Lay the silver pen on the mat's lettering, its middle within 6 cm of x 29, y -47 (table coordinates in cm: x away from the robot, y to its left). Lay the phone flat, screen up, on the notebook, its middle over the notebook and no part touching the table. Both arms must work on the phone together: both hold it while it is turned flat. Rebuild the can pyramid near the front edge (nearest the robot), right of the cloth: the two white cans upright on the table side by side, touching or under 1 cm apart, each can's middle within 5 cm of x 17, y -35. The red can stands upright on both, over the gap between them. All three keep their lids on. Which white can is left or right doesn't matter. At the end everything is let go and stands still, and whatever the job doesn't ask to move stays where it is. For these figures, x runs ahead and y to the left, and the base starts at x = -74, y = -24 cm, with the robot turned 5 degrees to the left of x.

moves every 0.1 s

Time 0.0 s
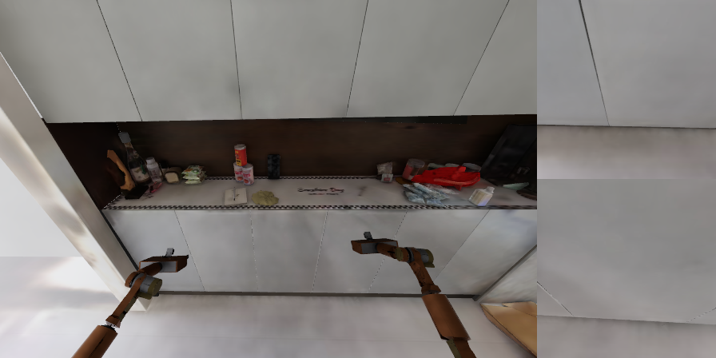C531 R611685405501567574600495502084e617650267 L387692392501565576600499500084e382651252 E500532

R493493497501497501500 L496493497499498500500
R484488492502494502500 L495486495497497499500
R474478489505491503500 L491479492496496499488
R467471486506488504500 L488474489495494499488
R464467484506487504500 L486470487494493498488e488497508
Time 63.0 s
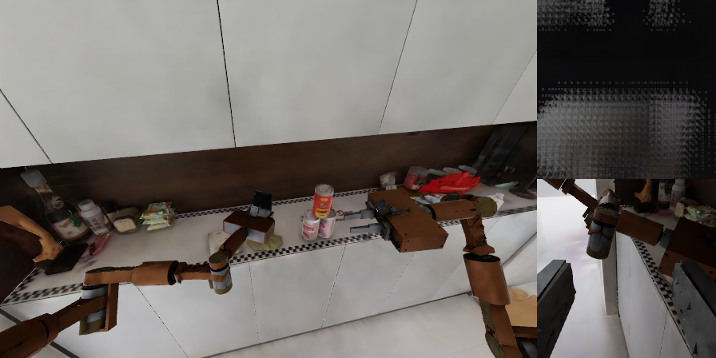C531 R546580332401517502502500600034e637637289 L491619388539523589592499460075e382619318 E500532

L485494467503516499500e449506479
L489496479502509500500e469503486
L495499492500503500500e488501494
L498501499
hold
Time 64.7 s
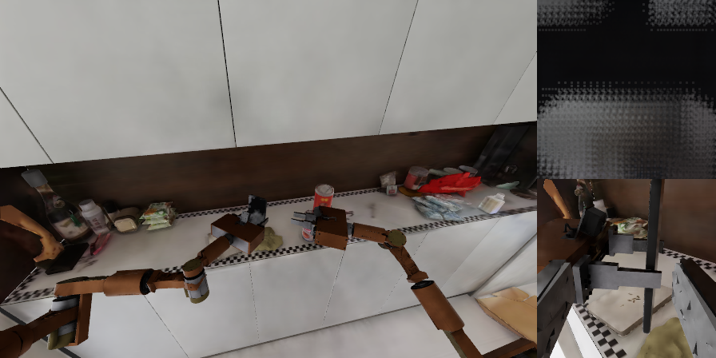C531 R515606364406501535535521591034e622647276 L487618381549521584586499450075e369621313 E500532

R464553518497512499500e480508482
R468548510498510499500e482507484
R474540506499509498500e486505487
R480530501500506498500e489504490
R489517500500503499500e494502494
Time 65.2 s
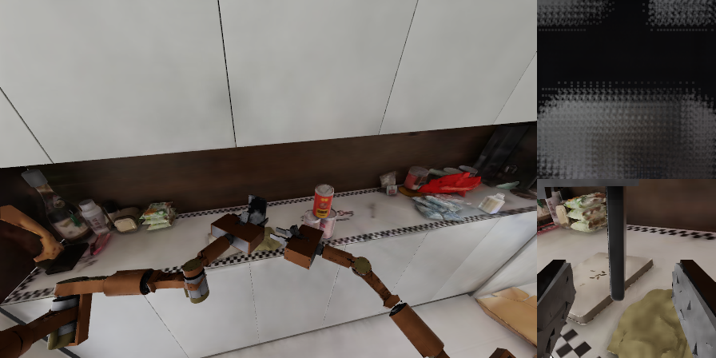C531 R501627368413505550549522584034e614650269 L487618381549521584586499450075e369621313 E500532

R496506499e498501498
hold
hold
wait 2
R492500503500500500495
R484500505501500500495
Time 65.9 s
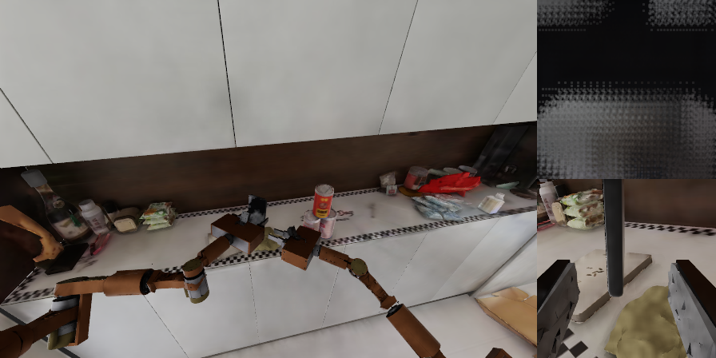C531 R499628369414505550550521584031e612650270 L487618381549521584586499450075e369621313 E500532

R481500507501500500494
R480501510500500500495
R482500510
R484500508
R491500504
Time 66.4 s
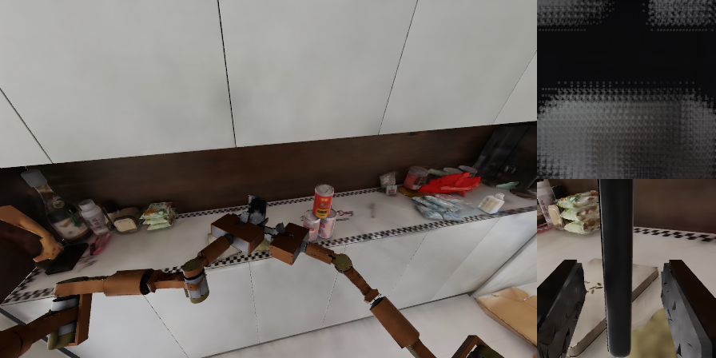C531 R490628374414505550550521584026e605649274 L487618381549521584586499450075e369621313 E500532

R498500501
R500500500500500500495
R500500500500500500495
R500500500500500500491
R500501500500500500491
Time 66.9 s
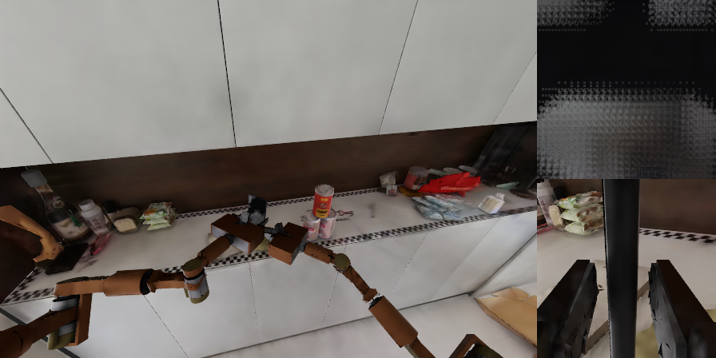C531 R489628374414504550550521584016e604649275 L487618381549521584586499450075e369621313 E500532

R500500500500500500491
R500500500500500500493
R500500500500500500495
R500500500500500500495
R500500500500500500495
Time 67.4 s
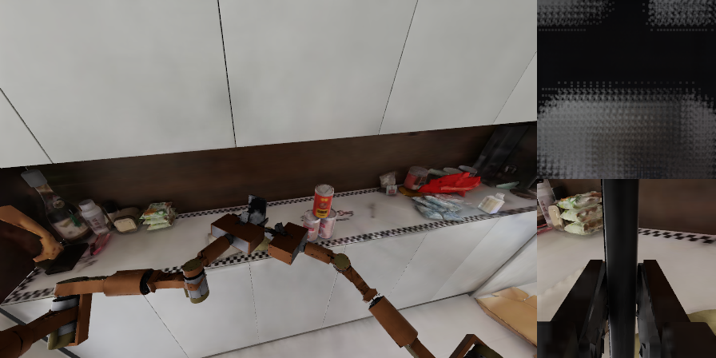C531 R489628374414504550550521584008e604649275 L487618381549521584586499450075e369620314 E500532

R500500500500500500495
R500500500497500501505 L501500501498500502500
R500500500495500503500 L501501503495500503500
R500500500491500505500 L502501504491500506500
R500500500488500507500 L504503505487500508500
R500499500487500508500 L505502506486501509500
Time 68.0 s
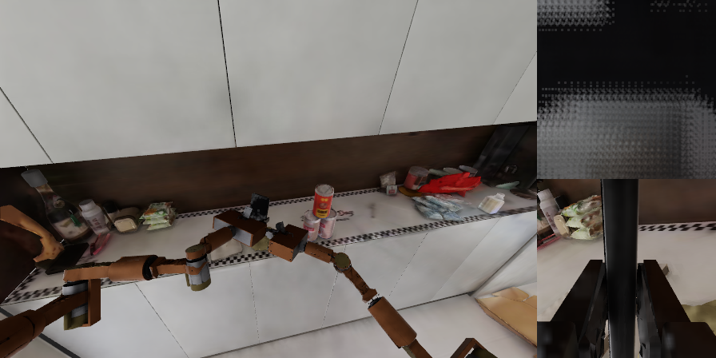C531 R490628374413505550548538579008e602649273 L489619383547538580586499450075e374614321 E500532

R500500500485500509500 L504503506485500509500e518480522
R500500501485500509500 L504504505485500509500e520480521
R500499500485500509500e499500501 L505504504485500509500
R500499500485499509500e500500502 L504505504484500509500
R501500501485499509500 L504505503484500509500
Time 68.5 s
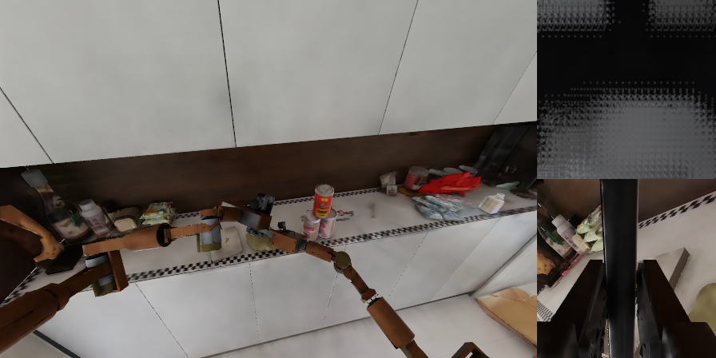C531 R490628375413504548539565565008e599649272 L490621385539564566587499450075e383604332 E500532

R500499500485500509500 L504505503485500509500
R500499500485500509500 L504505502484501509500
R500500500485500509500e501500501 L503506501484500509500
R499499500485499509500e503500503 L504506500484500509500
R500499500486499508500 L504506500484500509500
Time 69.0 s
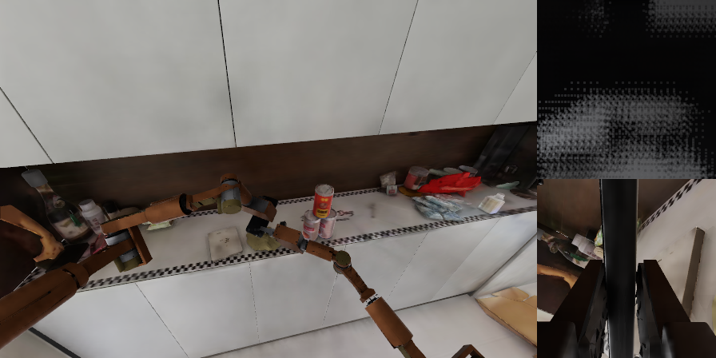C531 R490628375412503547524588540008e598649272 L492625388524588542587500451075e397591340 E500532

R500499500486500508500 L503506500485500509500
R500499500485500509500 L503505499485501508500
R500499500486499509500e502500502 L503505499485500508500
R500499500492500505500e507500505 L502502498491500505500
R501499500494500503500 L502501498493501504500
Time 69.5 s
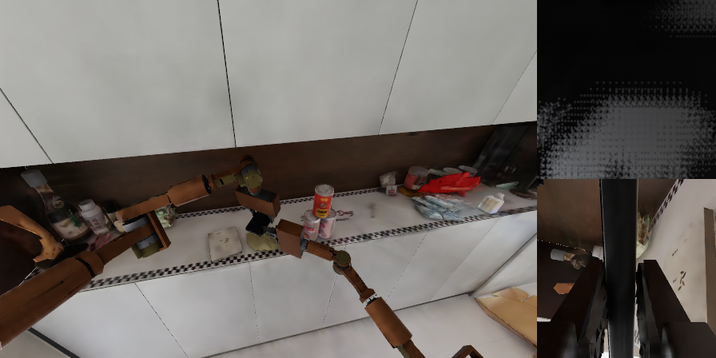C531 R491628376412502547512598518008e597649272 L492629388512597520587500451075e409582342 E500532

R500499500492499505500 L501504498490500505500
R500499500492500505500 L502502497490500505500
R499499499492500505500 L501502497491500505500
R499499500492499505500e505500504 L501503497491500505500
R500499500496500503500e508500506 L501501498494500503500
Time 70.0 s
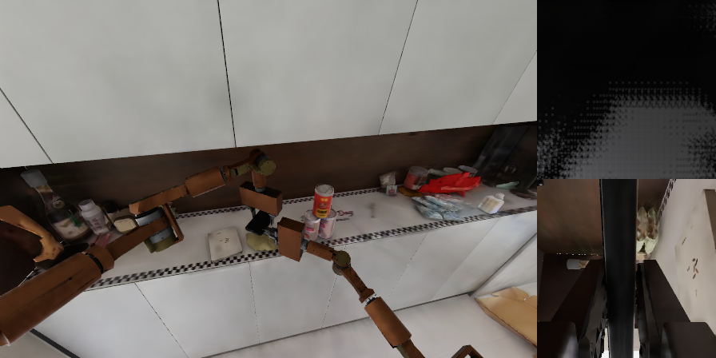C531 R491629376411501546502600503008e597649272 L492631388502600505587500451075e420577342 E500532

R501499500498500501500 L502499498497501501500
R500499500497500501500 L501500497496501502500
L501500497497500501500
L502499497
L501499498
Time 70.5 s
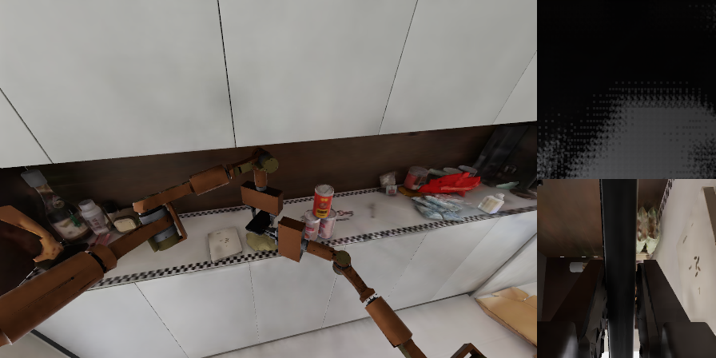C531 R491628376411501546501600499008e598649272 L492631388501600501587500451075e423575342 E500532

L501498498
L501499498
L501499498
L501499498
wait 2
R500500500500500500522
R500500500500500500522
R500500500499500501507
hold
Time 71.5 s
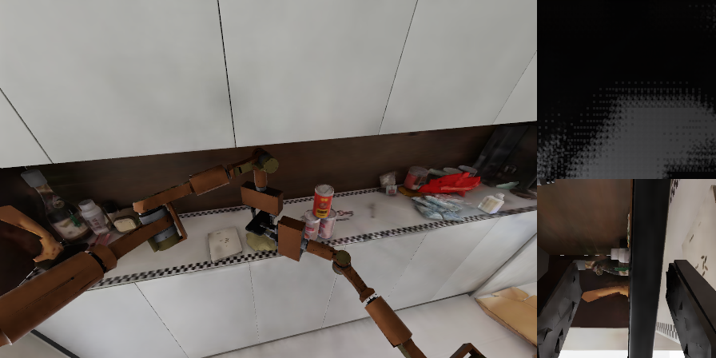C531 R490627375411500546500600501030e598649272 L492631388500600501587500451075e423575342 E500532

hold
hold
R506500497
R511500494
R513500493
R514501493
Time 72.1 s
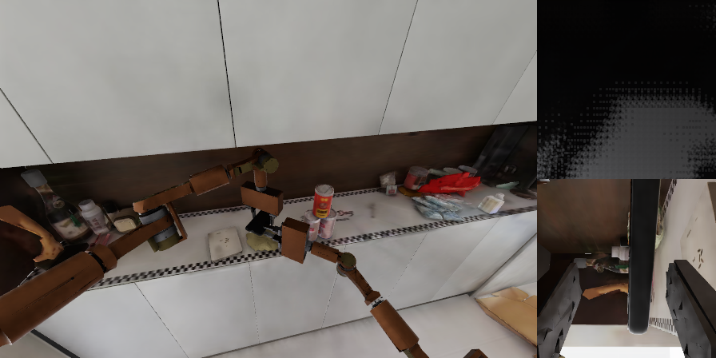C531 R493627373411500546500600501030e600650270 L492631388500600501587500451075e423575342 E500532

R516494492500500500540
R519488491500500500540e520501497
R520486491500500500534e521500497
R518485491500500500514
R510492495
